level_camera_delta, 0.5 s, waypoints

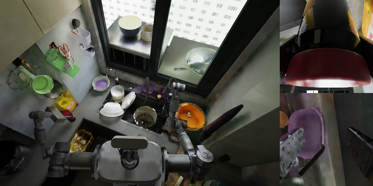R 306 1250 876, 3 84 55, 48 -49 73, 53. L -645 1275 567, 36 84 40, -75 0 67, 67. Camera 1638, 2 84 54, 100 -2 0

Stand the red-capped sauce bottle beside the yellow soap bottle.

R508530512500497502468 L500522501500500500488
